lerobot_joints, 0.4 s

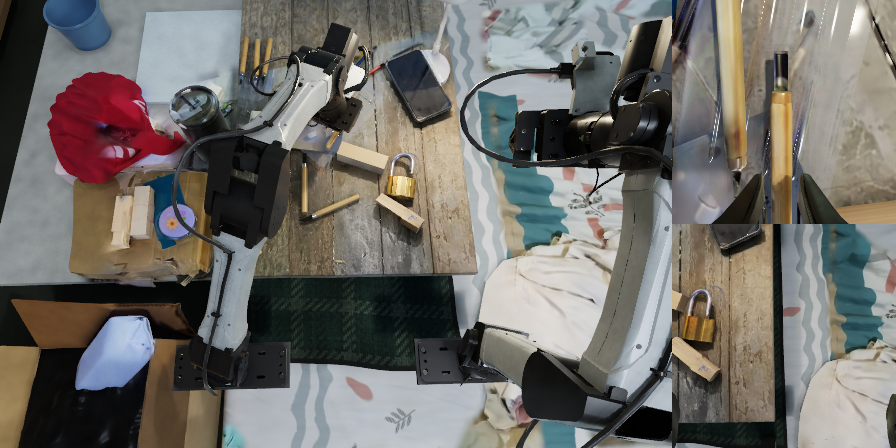R joints -14 77 99 -84 -5 -11, 274 -270 314, 49 -2 -87, -3 -100 1, 98. L joints -22 137 117 -55 2 6, 485 15 43, 23 -13 -96, -48 -88 0, 18. Camera -14 23 824, 33 0 -95, -2 -100 -1
{"right_j1.pos": -13.9, "right_j2.pos": 76.7, "right_j3.pos": 98.6, "right_j4.pos": -83.5, "right_j5.pos": -5.4, "right_j6.pos": -11.0, "right_grip.pos": 100, "left_j1.pos": -22.4, "left_j2.pos": 136.8, "left_j3.pos": 117.2, "left_j4.pos": -55.4, "left_j5.pos": 1.8, "left_j6.pos": 6.2, "left_grip.pos": 18}

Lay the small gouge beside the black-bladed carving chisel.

{"right_j1.pos": -13.9, "right_j2.pos": 76.7, "right_j3.pos": 98.6, "right_j4.pos": -83.5, "right_j5.pos": -5.4, "right_j6.pos": -11.0, "right_grip.pos": 100, "left_j1.pos": -22.5, "left_j2.pos": 140.0, "left_j3.pos": 118.1, "left_j4.pos": -55.2, "left_j5.pos": 1.7, "left_j6.pos": 6.7, "left_grip.pos": 19}
